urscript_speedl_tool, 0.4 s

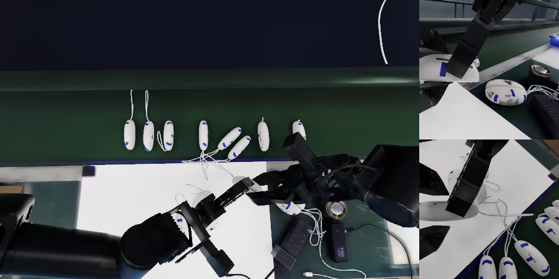R 136 650 -7, -64 76 -11, 46 50 74, 45. L 113 647 2, 76 46 46, -28 87 -41, 41. Camera 752, 2 98 20, 100 -2 0

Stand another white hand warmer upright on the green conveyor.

speedl(in_tool([0.000, 0.001, 0.001, 0.00, 0.01, -0.02]), a=5) # right
rq_move(207) # right
speedl(in_tool([0.000, 0.001, -0.001, 0.00, 0.00, 0.00]), a=5) # left
rq_move(112) # left
